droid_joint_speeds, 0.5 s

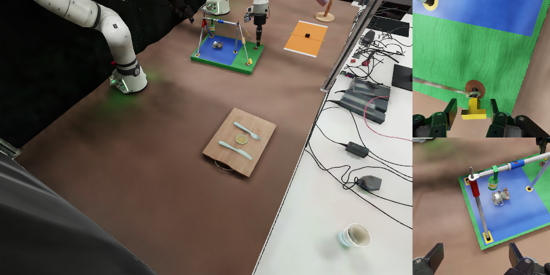R joints 62 -45 5 -171 19 152 -27, 151 -158 268, 9 46 -88, 98 -20 -1, 87. L joints -13 27 -23 -126 27 165 102, 490 141 63, 19 -20 -96, -32 91 -26, 48. Camera 880 -1118 845, -31 47 -83, 85 52 -2

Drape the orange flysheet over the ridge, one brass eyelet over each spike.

[0.00, 0.00, 0.00, 0.00, 0.00, 0.00, 0.00, 0.00, 0.20, -0.25, -0.18, -0.08, -0.36, -0.20, -0.09, 0.59]
